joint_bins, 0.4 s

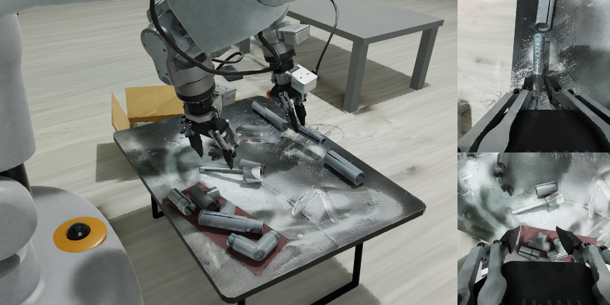R joints 36 64 -91 115 145 -11 57, 386 -16 336, 25 9 -96, 38 -93 1, 71. L joints -37 -80 111 -56 -73 17 33, 647 42 305, 20 -25 -95, -98 -10 -18, 21. Camera 28 -651 823, 44 72 -54, 85 -52 0

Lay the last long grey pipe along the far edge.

127 129 130 100 109 85 100 199 137 126 126 140 148 109 136 12
